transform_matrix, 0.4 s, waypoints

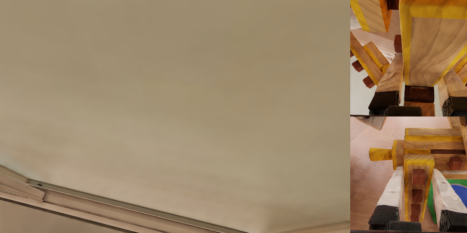R 117 2 206, -23 96 -16, 97 21 -10, 31. L 173 65 208, 31 -7 -95, -24 96 -15, 31. Camera 521 97 952, -45 -9 -89, -19 98 0
right matrix: 0.062 0.972 -0.229 0.117 0.177 0.215 0.961 0.002 0.982 -0.100 -0.158 0.206; gripper: 0.031
left matrix: -0.921 -0.238 0.307 0.173 -0.271 0.960 -0.068 0.065 -0.279 -0.146 -0.949 0.208; gripper: 0.031

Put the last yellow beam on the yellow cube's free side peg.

right matrix: 0.062 0.971 -0.230 0.116 0.176 0.216 0.960 0.006 0.982 -0.100 -0.158 0.205; gripper: 0.000
left gripper: 0.000
